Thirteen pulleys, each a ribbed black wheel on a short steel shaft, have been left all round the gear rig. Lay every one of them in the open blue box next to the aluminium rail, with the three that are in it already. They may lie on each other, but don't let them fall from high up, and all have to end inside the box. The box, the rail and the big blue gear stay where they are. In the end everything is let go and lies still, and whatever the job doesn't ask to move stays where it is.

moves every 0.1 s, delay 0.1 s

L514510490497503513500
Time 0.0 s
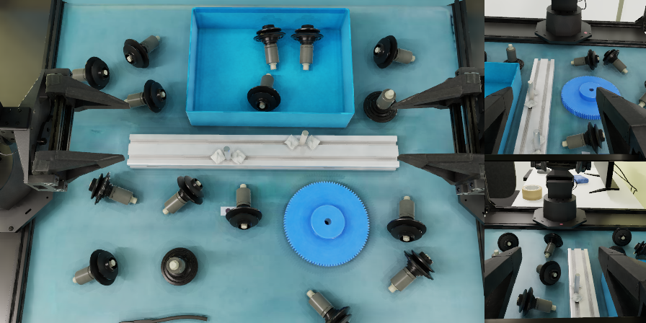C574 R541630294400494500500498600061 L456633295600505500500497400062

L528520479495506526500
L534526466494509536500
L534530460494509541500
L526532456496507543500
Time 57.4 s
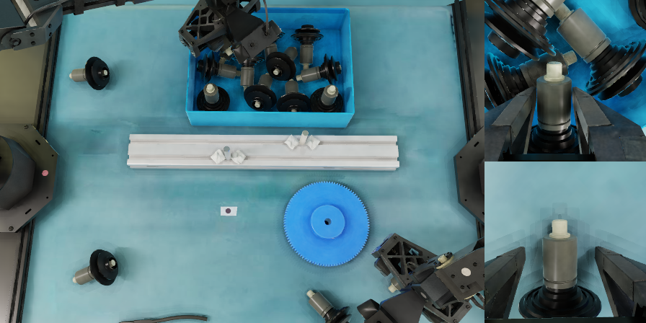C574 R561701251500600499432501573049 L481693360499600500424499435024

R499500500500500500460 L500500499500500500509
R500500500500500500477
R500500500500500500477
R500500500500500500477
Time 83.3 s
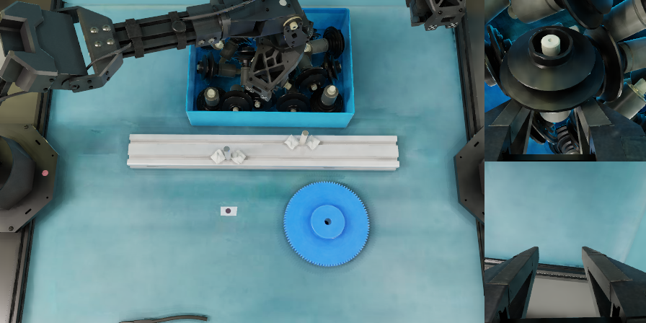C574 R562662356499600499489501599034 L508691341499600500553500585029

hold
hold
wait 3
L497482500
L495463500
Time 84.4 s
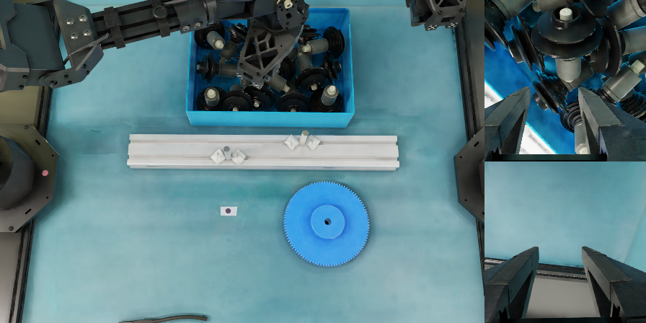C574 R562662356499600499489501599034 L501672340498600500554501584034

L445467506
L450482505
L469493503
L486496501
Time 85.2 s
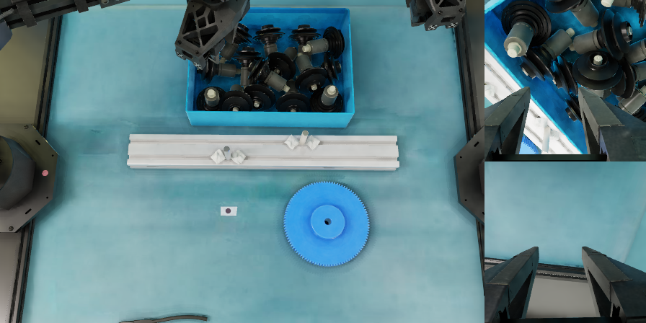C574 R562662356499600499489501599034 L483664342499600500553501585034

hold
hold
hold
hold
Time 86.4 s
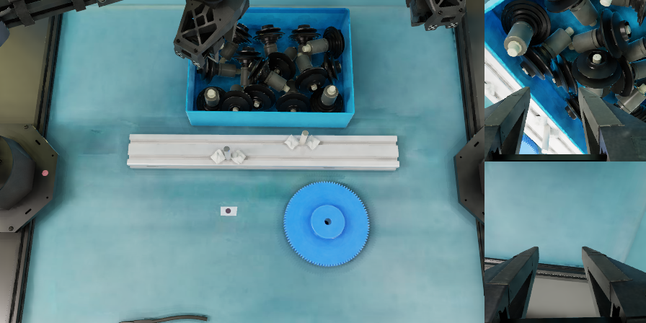C574 R562662356499600499489501599034 L483664342499600500553500585034

hold
hold
hold
hold
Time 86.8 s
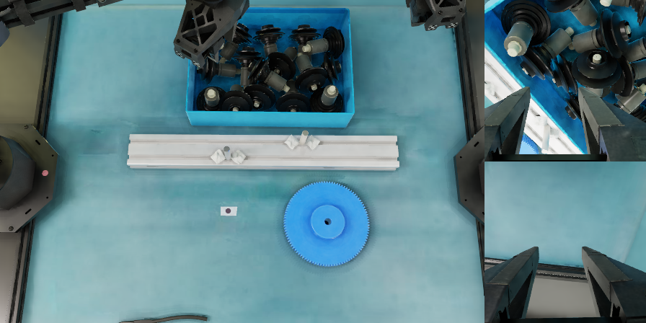C574 R562662356499600499489501599034 L483664342499600500553500585034

done
